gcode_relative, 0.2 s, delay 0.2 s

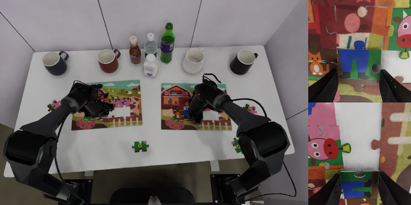R 302 -189 20, -3 2 -100, -100 5 3, 43. L 310 220 19, -1 -1 -100, 7 -100 1, 49. Camera 11 -3 848, 39 -2 -92, -3 -100 1

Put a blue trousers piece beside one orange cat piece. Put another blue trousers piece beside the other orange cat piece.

T1 G91 G1 X0.0 Y0.0 Z0.0 A0.0 B0.0 C0.0 S32.1
T2 G91 G1 X-0.7 Y-0.3 Z10.4 A0.0 B0.0 C0.0 S38.2
